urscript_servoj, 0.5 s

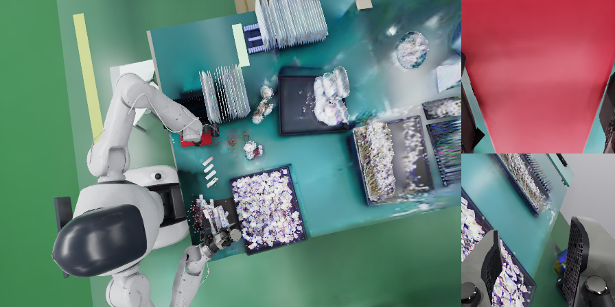R joints -52 -23 17 -127 -101 39 20, 429 -130 212, 89 43 12, 17 -57 80, 39. L joints -45 -41 78 -114 -41 22 -29, 312 343 16, 1 2 -100, -7 -100 -2, 75. Camera 440 71 1373, 2 12 -99, 98 -19 0
servoj([-0.9043, -0.4020, 0.3046, -2.2239, -1.7615, 0.6881, 0.3418]) # right
rq_move(172) # right
servoj([-0.7804, -0.7124, 1.3669, -1.9834, -0.7119, 0.3784, -0.5049]) # left
rq_move(97) # left

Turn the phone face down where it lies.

servoj([-0.9060, -0.4007, 0.3068, -2.2252, -1.7615, 0.6872, 0.3418]) # right
rq_move(171) # right
servoj([-0.7551, -0.7178, 1.3568, -1.9718, -0.7131, 0.3759, -0.4947]) # left
rq_move(61) # left
